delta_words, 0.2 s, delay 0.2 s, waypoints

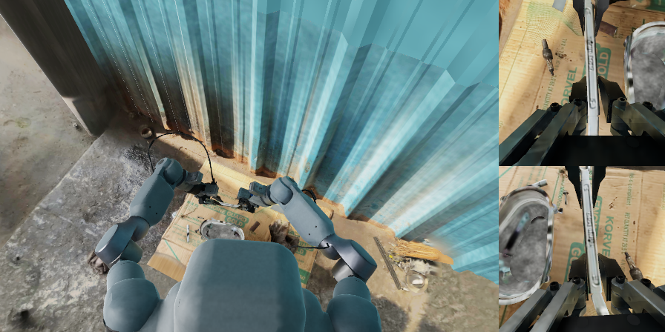R -29 1355 512, -56 82 10, 18 0 98, 14. L -100 1349 524, 60 79 -11, -17 0 -98, 14. Camera 1479, 1 89 46, 100 -1 0

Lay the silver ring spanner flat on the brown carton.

R tipaway 0 close 14 L right 0 tipaway 0 open 19
